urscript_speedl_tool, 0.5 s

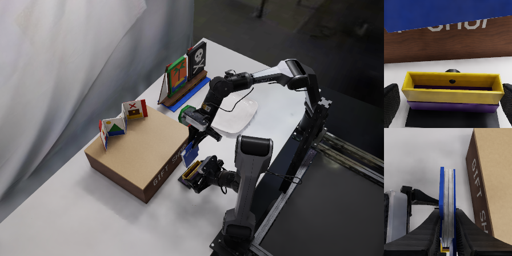R 2 935 654, -40 78 -48, -77 0 64, 13. L 14 1105 639, -71 49 51, 60 4 80, 99. Camera 1158, 0 79 61, 100 0 0

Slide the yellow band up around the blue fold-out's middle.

speedl(in_tool([0.000, 0.000, 0.000, 0.00, 0.00, 0.00]), a=5) # right
rq_move(255) # right
speedl(in_tool([-0.003, -0.003, 0.016, -0.01, 0.00, 0.00]), a=5) # left
rq_move(1) # left
